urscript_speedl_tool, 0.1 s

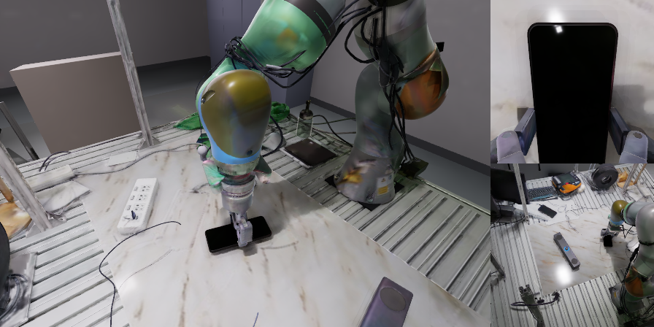R -19 555 453, 0 100 0, -32 0 95, 73. Camera 574, 0 58 81, 100 0 0

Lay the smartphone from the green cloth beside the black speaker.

speedl(in_tool([0.004, 0.000, -0.064, 0.00, 0.00, 0.00]), a=5)
rq_move(159)
